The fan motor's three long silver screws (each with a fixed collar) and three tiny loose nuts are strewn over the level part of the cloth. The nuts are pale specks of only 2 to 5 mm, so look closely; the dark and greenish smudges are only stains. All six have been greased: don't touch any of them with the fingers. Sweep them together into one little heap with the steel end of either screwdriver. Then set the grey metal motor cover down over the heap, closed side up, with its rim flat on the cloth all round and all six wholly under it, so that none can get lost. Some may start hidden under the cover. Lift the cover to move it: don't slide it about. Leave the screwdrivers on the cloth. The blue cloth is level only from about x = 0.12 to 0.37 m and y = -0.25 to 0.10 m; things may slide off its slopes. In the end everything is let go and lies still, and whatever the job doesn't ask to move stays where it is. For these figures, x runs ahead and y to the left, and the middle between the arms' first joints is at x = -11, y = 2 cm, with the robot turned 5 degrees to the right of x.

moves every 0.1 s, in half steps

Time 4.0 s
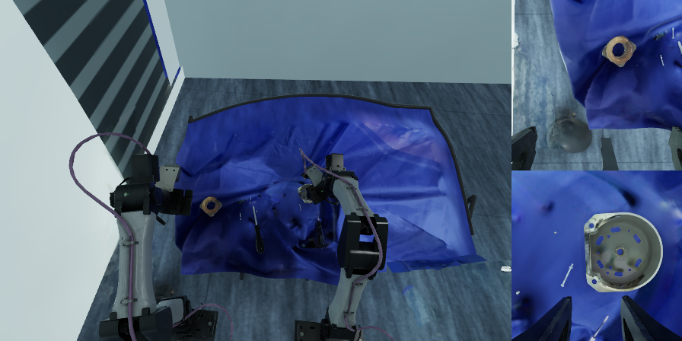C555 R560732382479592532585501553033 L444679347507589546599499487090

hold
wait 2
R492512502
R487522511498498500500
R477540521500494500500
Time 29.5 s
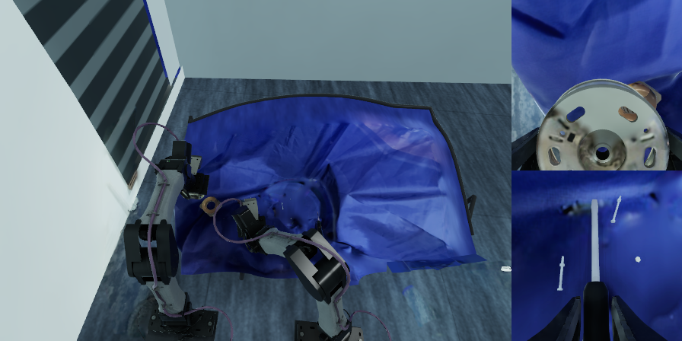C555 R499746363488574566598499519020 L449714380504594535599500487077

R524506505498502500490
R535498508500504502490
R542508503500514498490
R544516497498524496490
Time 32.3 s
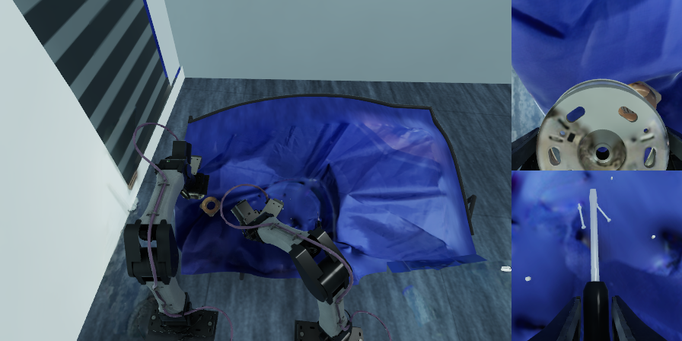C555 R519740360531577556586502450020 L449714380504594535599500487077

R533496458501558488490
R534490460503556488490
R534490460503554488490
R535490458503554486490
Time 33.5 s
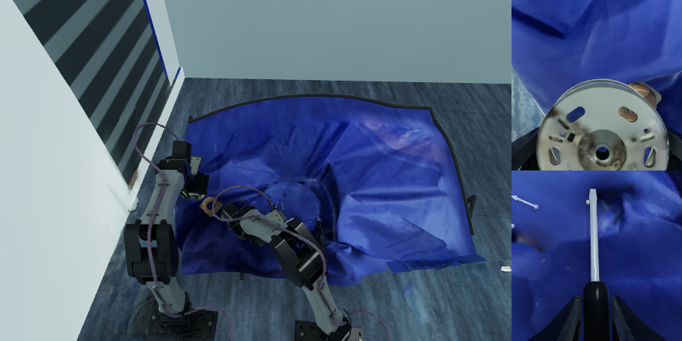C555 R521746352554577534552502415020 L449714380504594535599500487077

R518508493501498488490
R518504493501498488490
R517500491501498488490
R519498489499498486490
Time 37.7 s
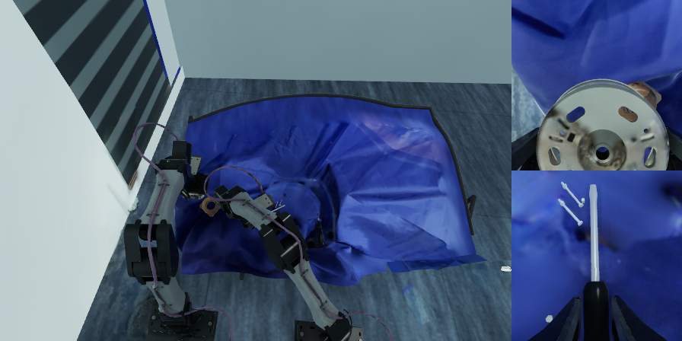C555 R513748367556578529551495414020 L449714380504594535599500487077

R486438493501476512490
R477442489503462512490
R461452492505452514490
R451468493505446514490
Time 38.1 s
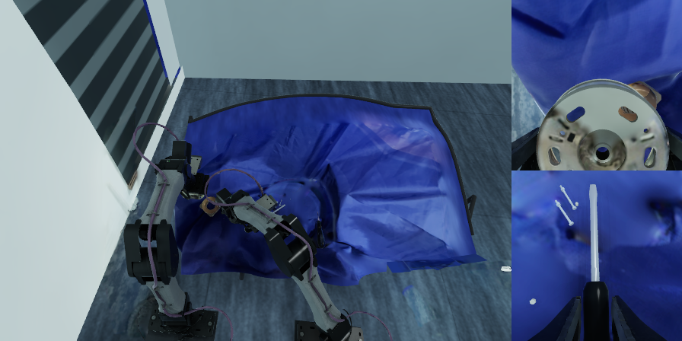C555 R514743362551579534563492423020 L449714380504594535599500487077

R448474497507444516490
R448474503507444516490
R446470505509444517490
R442468508509442519490
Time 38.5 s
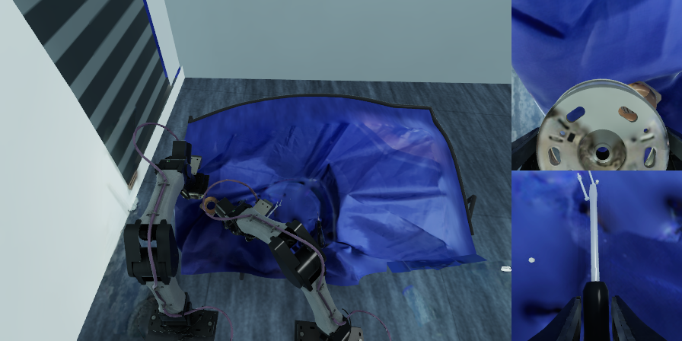C555 R511744357541580544581490442020 L449714380504594535599500487077

R440468504507442520490
R438468504507440520490
R436468502507440520490
R436468500507440520490
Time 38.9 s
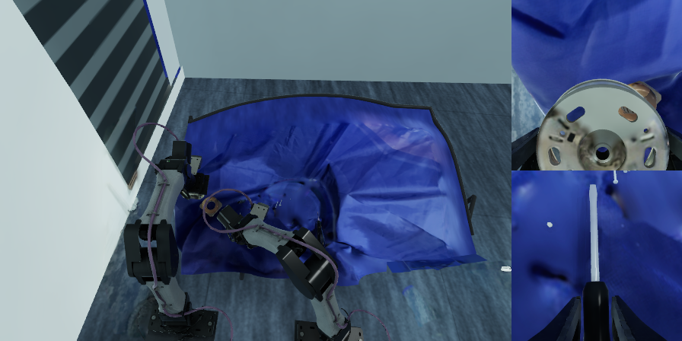C555 R509744353528582551593490465020 L449714380504594535599500487077

R434466500509440519490
R432464500509438519490
R432464500509438519490
R432462498509438521490
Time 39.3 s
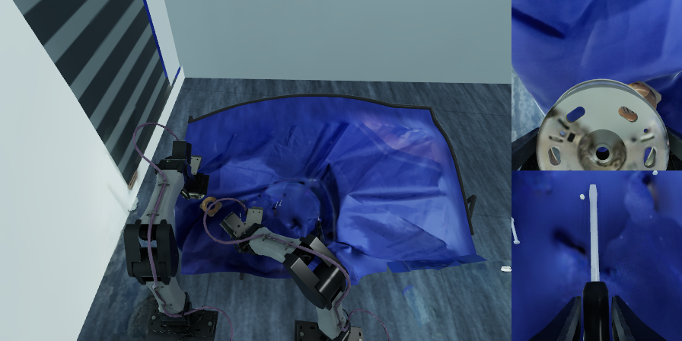C555 R505745349513583554599490490020 L449714380504594535599500487077

R430462498509438521490
R430460496509436521490
R428458496509436521490
R432468498509444521490
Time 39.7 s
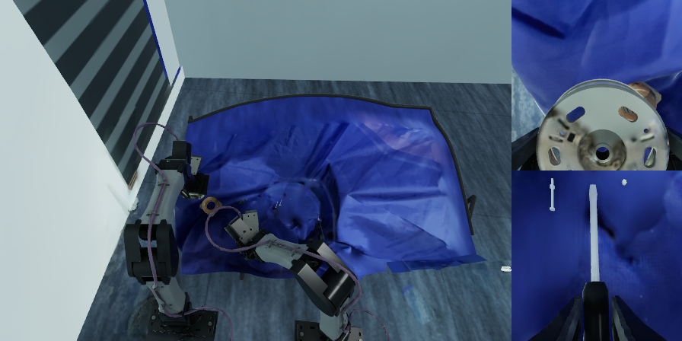C555 R502745346499585553598491516020 L449714380504594535599500487077

R434474502511452521490
R442474508511464521490
R449474513511474523490
R453478513509480521490
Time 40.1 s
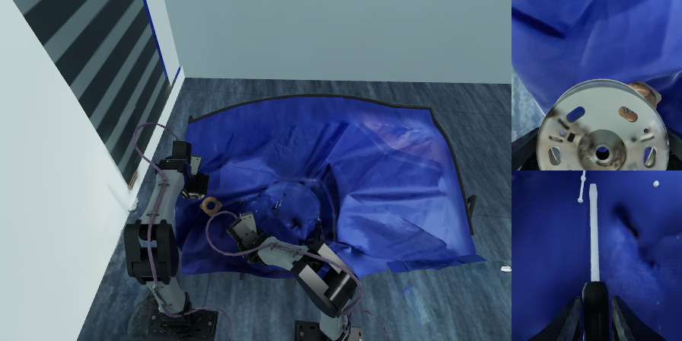C555 R499746345491584553596493529020 L449714380504594535599500487077

R459484513509486521490
R461488512507488520490
R465494512507490520490
R465498512507490518490
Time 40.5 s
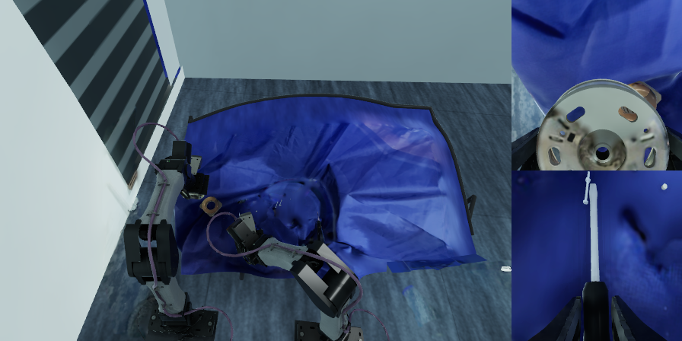C555 R498747345488584554595494530020 L449714380504594535599500487077

R467496510507490516490
R469494510505490516490
R470492506503490514490
R472492506503490514490
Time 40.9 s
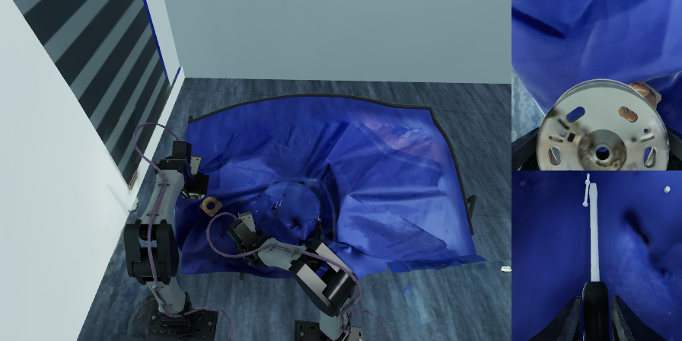C555 R498747346487583554595495530020 L449714380504594535599500487077

R472492506503490514490
R472492506503490514490
R474492506503492512490
R480492507505494510490
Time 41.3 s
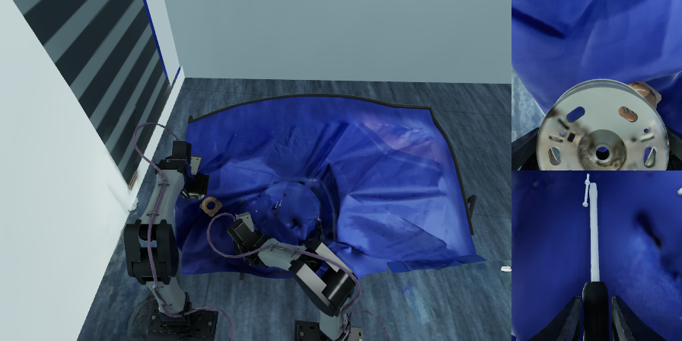C555 R495748345483583554594498533020 L449714380504594535599500487077

R487492509504496508490
R493492508504498504490
R496492506
R500494504
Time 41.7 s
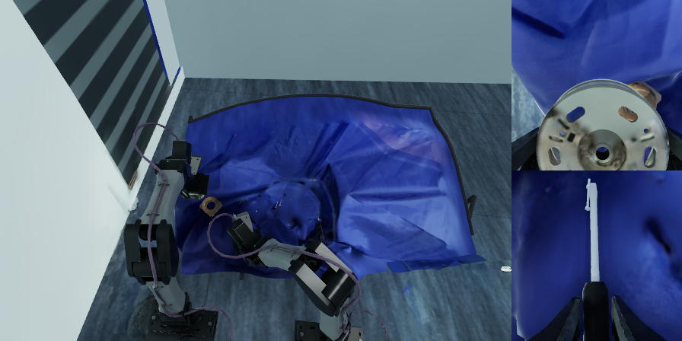C555 R494747346480582554594500535020 L449714380504594535599500487077

R500494504
R502496504
R502496504
R502496504
R500496502
R500496502
R500496502
R502496504
R500496502
R500496502
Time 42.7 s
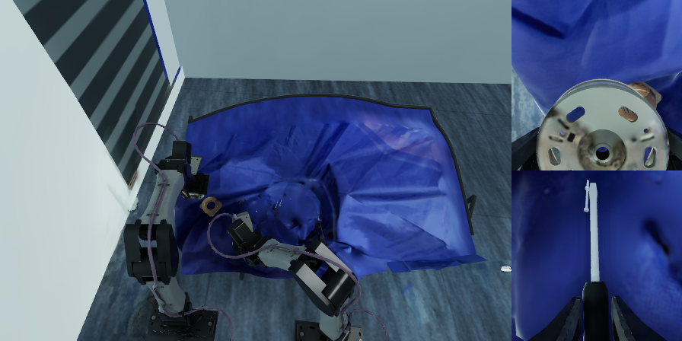C555 R494747346480581555594500535020 L449714380504594535599500487077

R500496502
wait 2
R498490500498500500490
R498482500496500500490
R496470500492502498490
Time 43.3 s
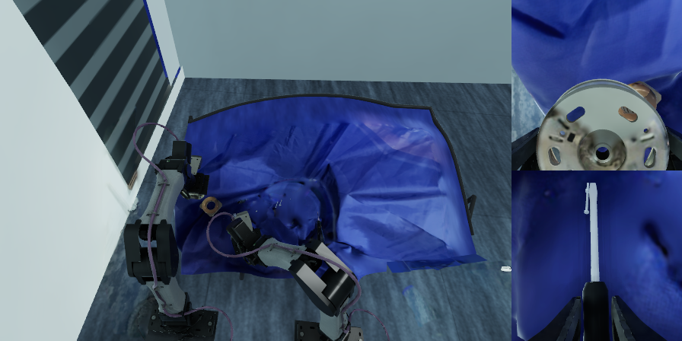C555 R494746346481582554594499535020 L449714380504594535599500487077

R496462498488502499490
R486468495490504499490
R479480487492506500490
R477494483492508500490
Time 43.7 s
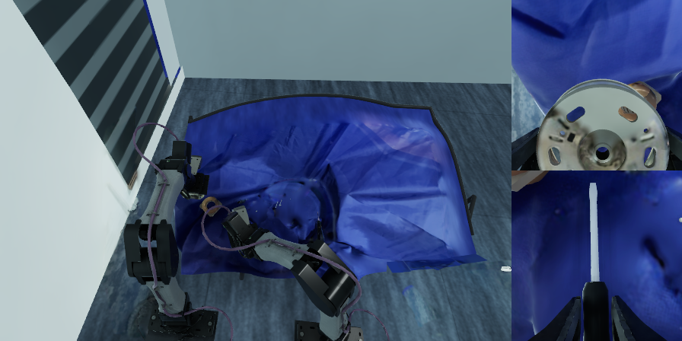C555 R491741348482583553594499534020 L449714380504594535599500487077

R475506480494508500490
R485512485494506498490
R495526488494506496490
R504532492494506496490
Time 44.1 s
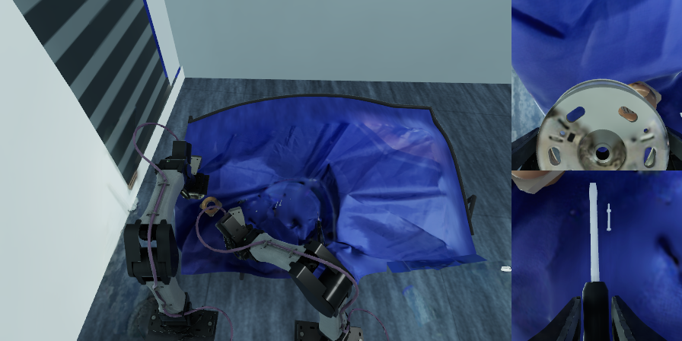C555 R488740346482583553595501532020 L449714380504594535599500487077

R504532494496504496490
R500532494
R500532494
R500534494
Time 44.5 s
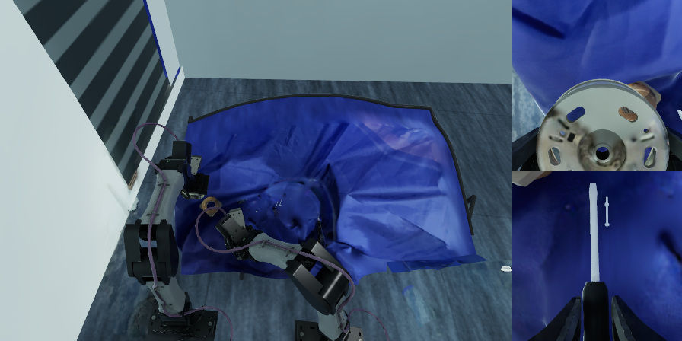C555 R488743346483584552595500531020 L449714380504594535599500487077

R500530492
R501528490
R503526490
R505524490
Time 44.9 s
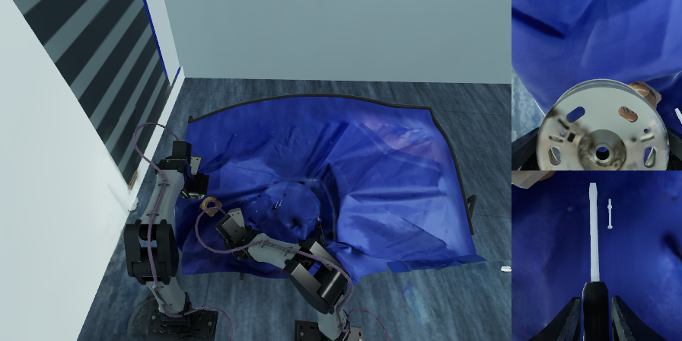C555 R487743347483583553595500531020 L449714380504594535599500487077

R505524490
R507526488
R505522490
R504514492
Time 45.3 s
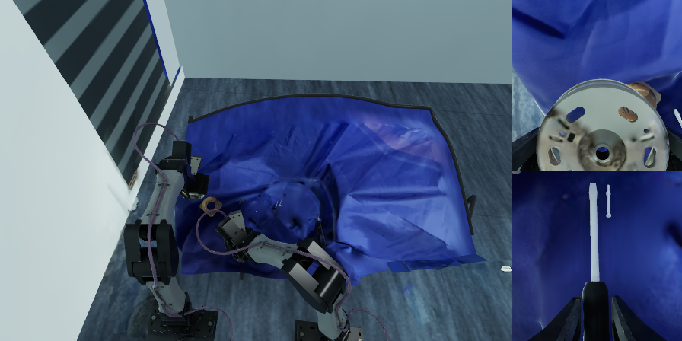C555 R488746345484584551595499531020 L449714380504594535599500487077

hold
hold
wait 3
R504504500
R508510502
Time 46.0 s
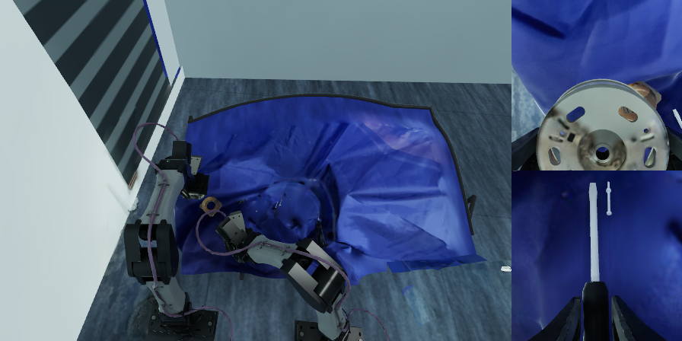C555 R488747345484584551595500530020 L449714380504594535599500487077

R518502505500502502490
R527492510502504502490
R543492511500504502490
R557490517498506500490
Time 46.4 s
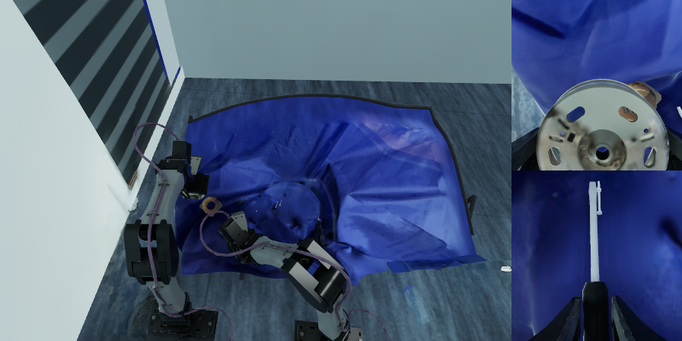C555 R491748346484583553596500528020 L449714380504594535599500487077

R569490520
R569488520
R573486518500494502490
R573486520500490502490
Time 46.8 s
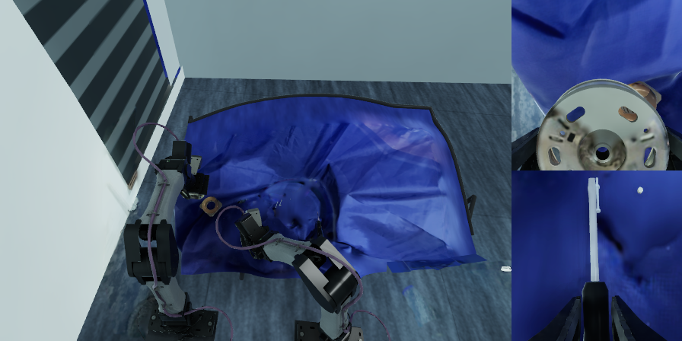C555 R504748350487584553597500524020 L449714380504594535599500487077

R573484522500482502490
R572484526500474502490
R543482517502474504490
R541482520502470504490
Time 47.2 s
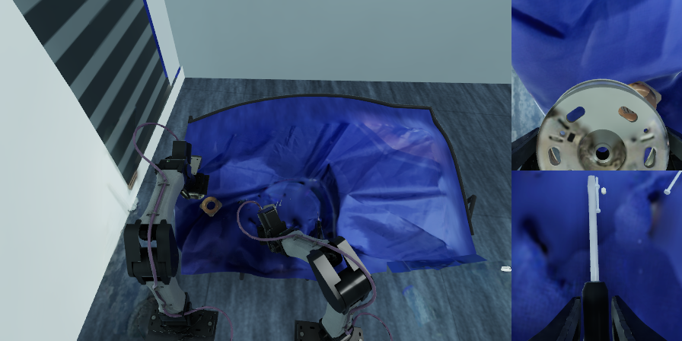C555 R518749354486585552596499527020 L449714380504594535599500487077

R543482521502468504490
R531482518502472504490
R535486518502478504490
R533488516502478504490
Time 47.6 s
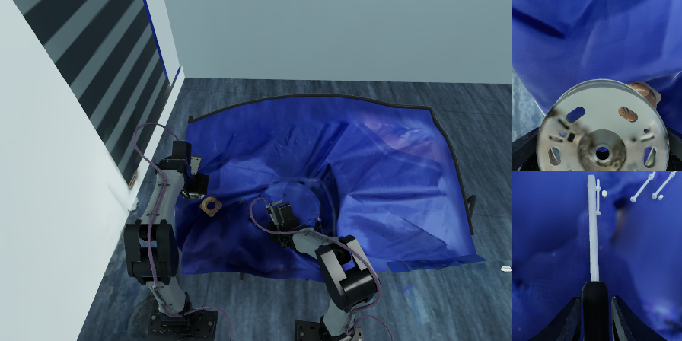C555 R526749357482585550594499535020 L449714380504594535599500487077

R535492516500484504490
R541498516500492502490
R529498510500496502490
R521498509498498504490
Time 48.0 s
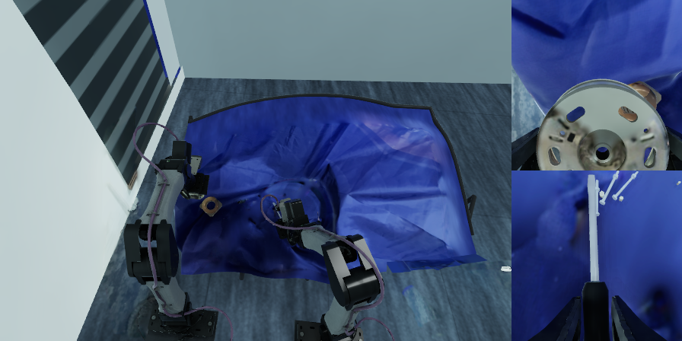C555 R533749360483585550594499534020 L449714380504594535599500487077

R514498507498500504490
R512498507498502504490
R510498505
R508498506498502504490
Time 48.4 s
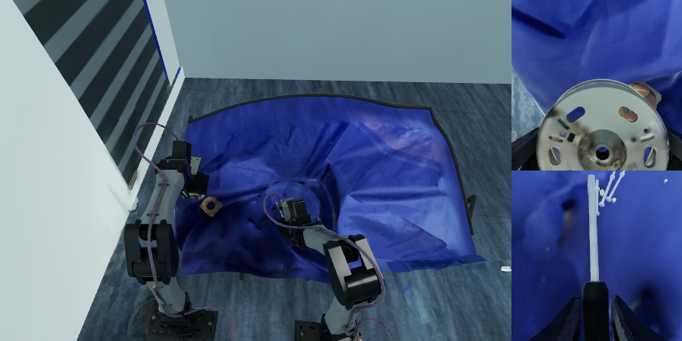C555 R535749360484585551595499532020 L449714380504594535599500487077

R504498504
hold
R496484502
R494468500
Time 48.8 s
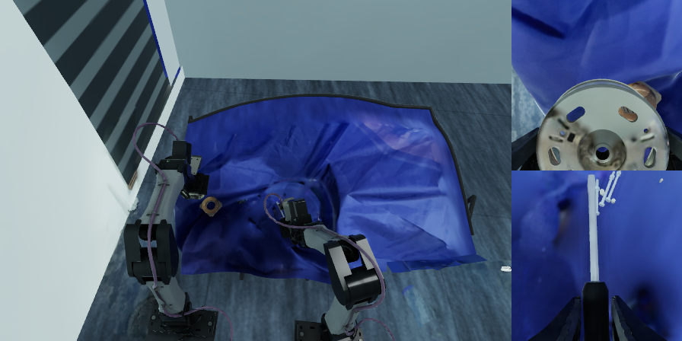C555 R536749360484585551595499531020 L449714380504594535599500487077

R494452502
R496440502
R507424510504498506490
R517416515506498506490
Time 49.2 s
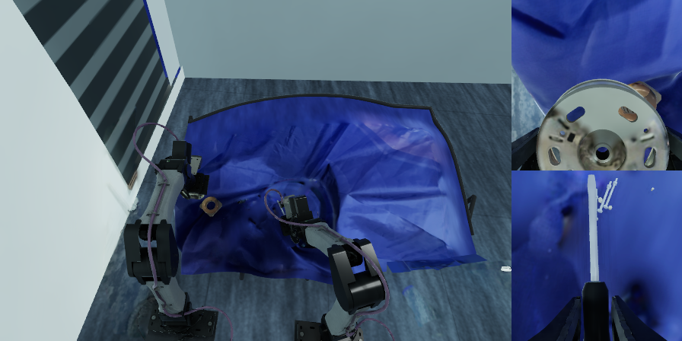C555 R537743360485585550595499531020 L449714380504594535599500487077

R543434521504498506490
R562454528502496504490
R549472521500492502490
R545482519500490502490
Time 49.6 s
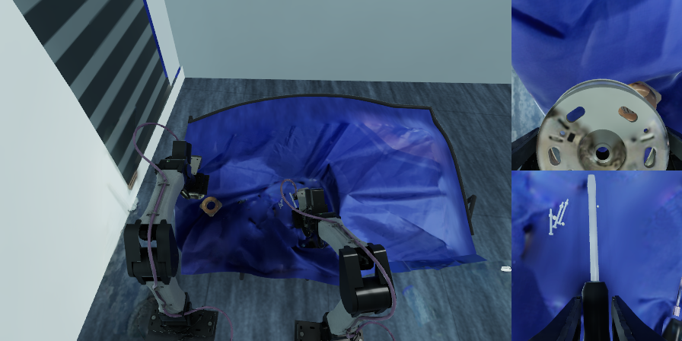C555 R548738364486585551597500526020 L449714380504594535599500487077

R537490520500488502490
R527492518500488504490
R519506515500488502490
R505514510502488504490
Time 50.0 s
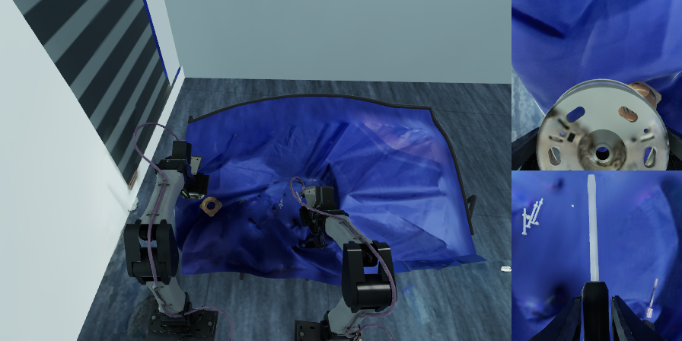C555 R554739366486585550596500527020 L449714380504594535599500487077

R494522508502488504490
R491522509504490504490
R492520506504492504490
R492512504504492504490
